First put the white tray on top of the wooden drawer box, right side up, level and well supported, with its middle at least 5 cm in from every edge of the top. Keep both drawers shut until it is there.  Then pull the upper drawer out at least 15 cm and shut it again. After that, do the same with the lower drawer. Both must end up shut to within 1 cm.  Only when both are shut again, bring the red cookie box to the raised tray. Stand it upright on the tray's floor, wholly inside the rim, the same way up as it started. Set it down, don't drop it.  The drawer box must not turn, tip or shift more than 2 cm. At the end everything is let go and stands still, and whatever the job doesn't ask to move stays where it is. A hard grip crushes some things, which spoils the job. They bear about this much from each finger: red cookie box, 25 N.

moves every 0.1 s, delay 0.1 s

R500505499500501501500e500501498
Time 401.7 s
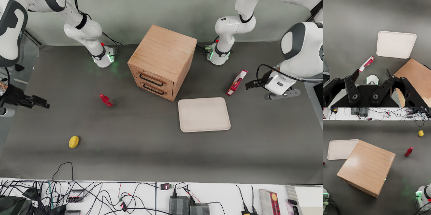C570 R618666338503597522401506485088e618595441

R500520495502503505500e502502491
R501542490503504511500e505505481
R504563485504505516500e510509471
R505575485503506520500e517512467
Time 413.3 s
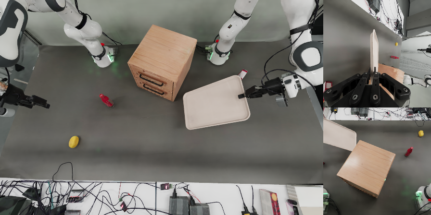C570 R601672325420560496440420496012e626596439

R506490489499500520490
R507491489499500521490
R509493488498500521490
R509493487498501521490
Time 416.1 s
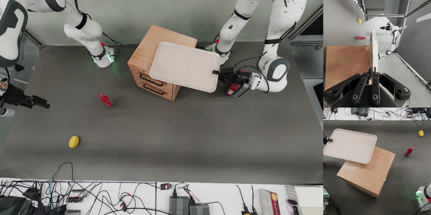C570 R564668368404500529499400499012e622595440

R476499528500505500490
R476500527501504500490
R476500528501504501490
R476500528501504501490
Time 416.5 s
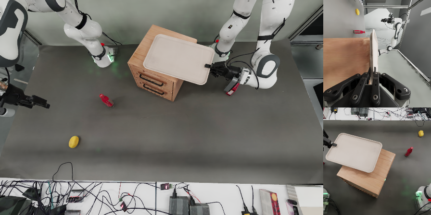C570 R555669378406501535499400499012e615594445

R476500528501505501490
R478499525500504501490
R486499516
R489500513501502500490
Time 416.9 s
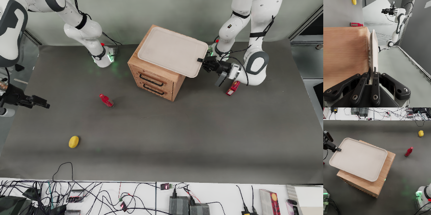C570 R547669388408501540499400499012e608594450

R490500513
R487500515501503500490
R492500509
R496502506500501500490
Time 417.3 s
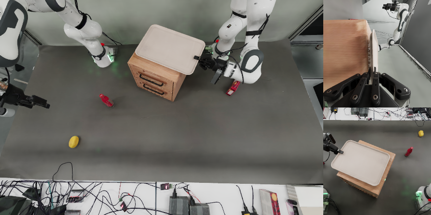C570 R543670392410502543497400499012e606594453

R497504505
R495505507500501500490
R496503506
R498503502500500499490
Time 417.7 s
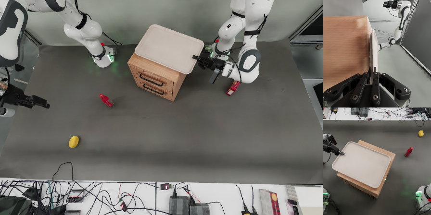C570 R542671394410502544497400499012e605594453

R499506501
R499506501500500499490
R500504502
R500503501500501500490
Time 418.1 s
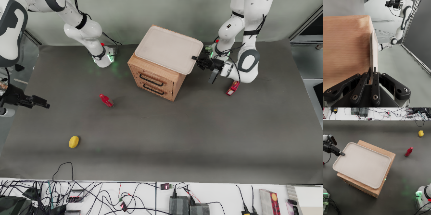C570 R541674394410505544495400500012e605594453

hold
hold
hold
hold
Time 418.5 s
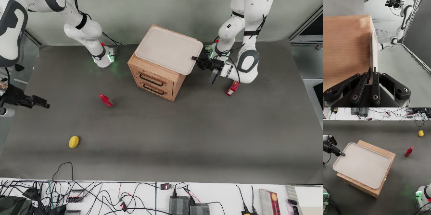C570 R541674394410505544495400500012e605594453

R500500500500500500526
R501500500500500500526
R501500500500500500525
R502502499500500500516
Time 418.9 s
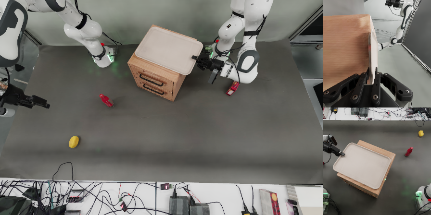C570 R541674394410504544495400500031e605594452

R507502496500500499507
R513502494
R519502489
R521503487
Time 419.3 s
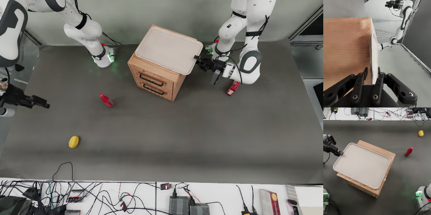C570 R546674392410505544495400500038e609594449

R515508481499501499500
R508511478499502498500
R495516476499504497500
R488518475499504496500
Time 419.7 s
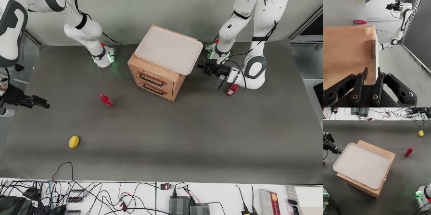C570 R549677383411506546493400500038e618596440

R485519473498504496500
R486519473498504496500
R487519473499504496500
R486519473499504496500
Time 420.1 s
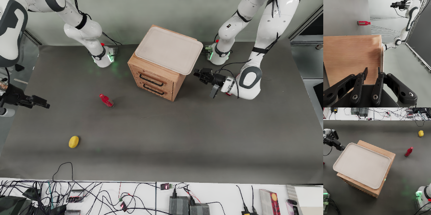C570 R543686371415512551488401503038e628602424

R485518473499504496500
R486518472498504496500
R486519472498503496500
R486519473499503496500
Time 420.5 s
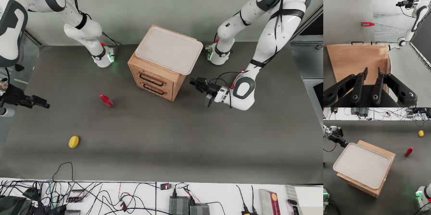C570 R538692362418516555484401505038e632610413

R484516475499504496500
R481515475499504496500
R478513476499503497500
R475511479499502498500
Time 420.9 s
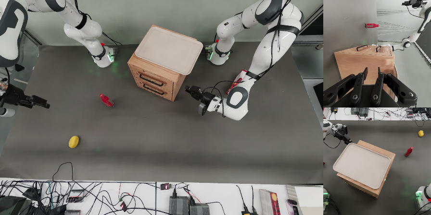C570 R530698352421520558480402507038e631620402

R473509481499502498500
R471508482498502497500
R471506487499502497500
R470505492
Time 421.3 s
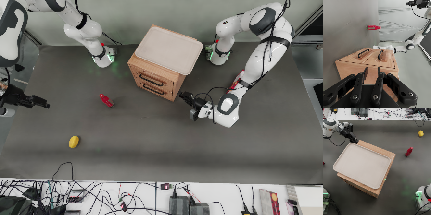C570 R517702346424523561477403508038e626628394

R471504501
R470502507499500499500
R472499511
R476499510
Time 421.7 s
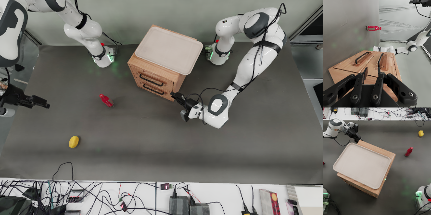C570 R506702348424524561476403508038e621630392

R482500509
R490499505
R491499504
R492499504
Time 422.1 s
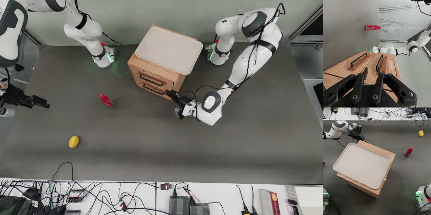C570 R501702351424524561476403508038e619630392

R490499505
R491499504
R493499503
R496500502
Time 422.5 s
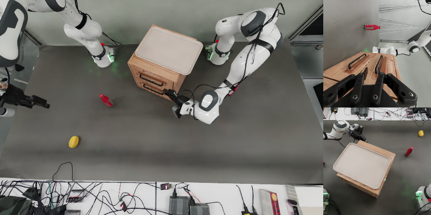C570 R497702353424524561476403508038e617630392

R494500502
R493499502
R494499502
R497499501
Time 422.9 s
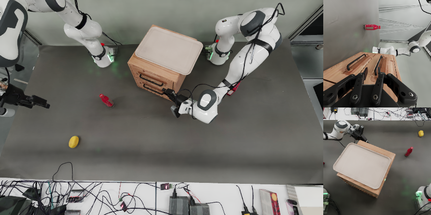C570 R495702354424524561476403508038e617629392

hold
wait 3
R497500504
R495500508
R492501514
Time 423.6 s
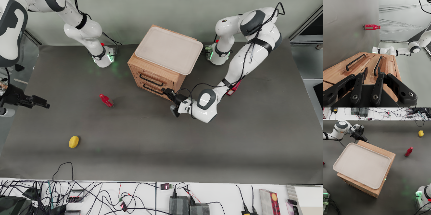C570 R494702355424524561476403508038e616629393

R490501516
R490501517
R490500515
R495500509499500500462
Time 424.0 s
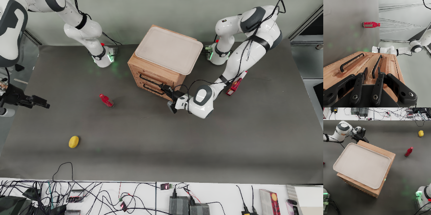C570 R490702362424524561476403509036e616626394

R498500503499500500462
R499500497500500501465
R498501494500500501475
R492501482500499501485
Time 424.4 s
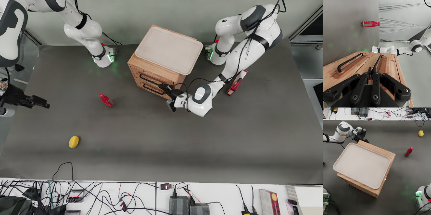C570 R490703362424524561477403509012e615627394

R486500471499498500487
R483501464499497500487
R483501464499497500487
R484501466500497500490
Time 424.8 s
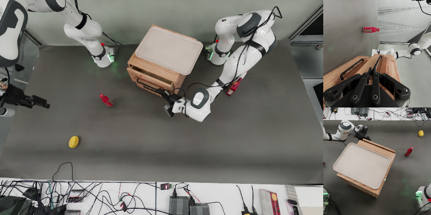C570 R484703351422524558477403509012e611634390

R483501465500497499490
R483501465
R485501468499498499490
R490501478
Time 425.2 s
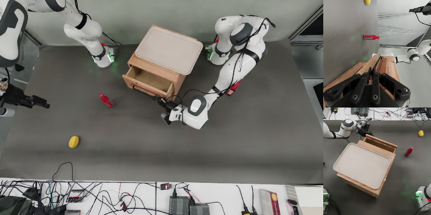C570 R478703338420524555477403509012e606643386

R492501483
R493501484500499500490
R492501482
R493501485
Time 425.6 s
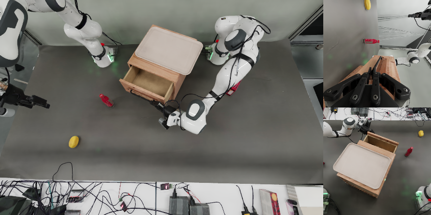C570 R475703332419524554477403509012e602649385

R495501489500499499490
R496501491
R496501492
R496501491
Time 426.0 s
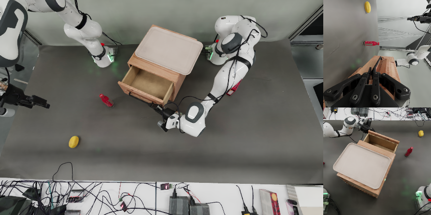C570 R473703329419524553477403509012e599653384

R496501491
R496501492499499499490
R498501495
R499501497
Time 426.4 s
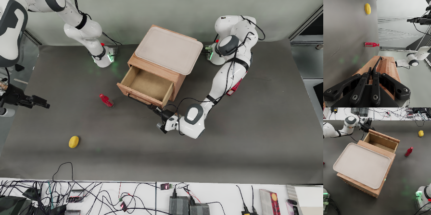C570 R472703326418524552477403509012e597655384

R499501499
R499501499
R499501499
R499501499
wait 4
R503501506
R506501512501501500490
R512500524
